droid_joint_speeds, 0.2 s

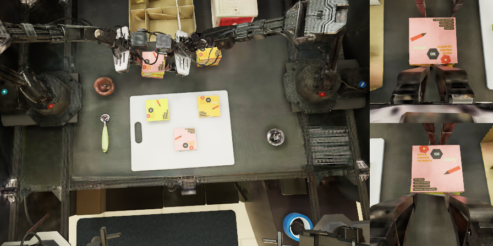R joints -15 22 15 27 18 -35, 104 55 51, 1 61 -80, 100 -3 0, 40. L joints 30 -5 50 -41 25 66, 118 153 51, -4 -50 -86, -100 3 2, 4. Camera -312 13 1002, 20 -1 -98, -5 -100 0

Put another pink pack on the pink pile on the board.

[0.01, -0.12, -0.03, -0.12, 0.04, 0.12, 0.31, -0.02, -0.09, -0.06, 0.20, 0.10, -0.24, 0.94]
